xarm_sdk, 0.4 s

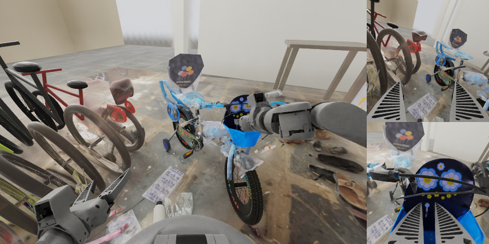R 614 -241 620, 83 0 -55, 8 -99 12, 27. L 345 263 569, 95 1 -33, 12 -94 32, 119. Base. Camera 40 25 997, 83 0 -56, -1 -100 0
right.set_servo_cartesian([614.4, -241.3, 619.8, 167.4, -55.4, 15.3])
right.set_gripper_position(189)
left.set_servo_cartesian([345.1, 263.4, 568.6, 135.9, -63.0, 48.0])
left.set_gripper_position(843)
base.move(0.0, 0.0, 0.0)

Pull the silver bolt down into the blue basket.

right.set_servo_cartesian([624.8, -238.2, 608.6, 167.9, -55.4, 14.9])
right.set_gripper_position(150)
left.set_servo_cartesian([345.0, 263.4, 568.6, 135.9, -63.1, 48.1])
